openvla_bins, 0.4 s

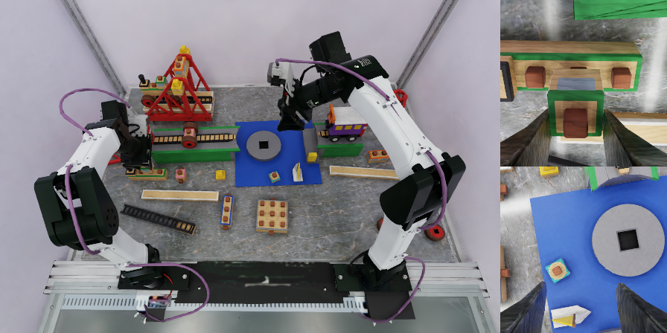R 81 -123 727, -75 21 63, 17 -85 49, 45. L -339 -4 892, 3 17 99, 100 0 -3, 31. Camera 850, -3 -49 -87

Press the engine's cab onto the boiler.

128 128 128 128 128 128 135 131 131 133 128 129 130 52
